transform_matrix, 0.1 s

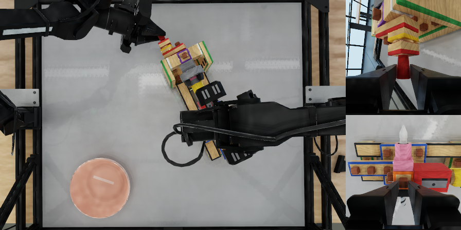R -21 -116 142, -2 0 -100, 91 42 -1, 13. L 222 30 104, -15 -89 -43, -21 46 -87, 18. Camera -5 -6 716, 1 1 -100, -1 -100 -1
right matrix: -0.417 0.909 -0.016 -0.021 0.909 0.417 0.002 -0.116 0.009 -0.013 -1.000 0.142; gripper: 0.013
left matrix: -0.967 -0.206 -0.148 0.222 0.040 0.456 -0.889 0.030 0.250 -0.866 -0.433 0.104; gripper: 0.018

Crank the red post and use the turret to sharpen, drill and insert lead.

right matrix: -0.417 0.909 -0.017 -0.021 0.909 0.417 0.001 -0.116 0.008 -0.015 -1.000 0.142; gripper: 0.000
left matrix: -0.968 -0.201 -0.148 0.224 0.041 0.455 -0.889 0.025 0.246 -0.867 -0.432 0.093; gripper: 0.000
